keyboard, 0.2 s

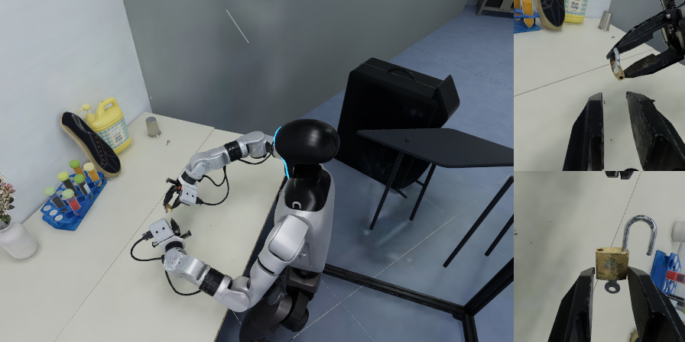R -281 818 686, -60 72 -35, -72 -68 -13, 23. L -267 813 609, -33 18 93, 88 -29 37, 19. Camera 938, 0 70 72, 100 0 0

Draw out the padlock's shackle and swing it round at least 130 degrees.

R> d10 f5 w5 i1 l3 x23 L> d4 r3 s13 e1 j3
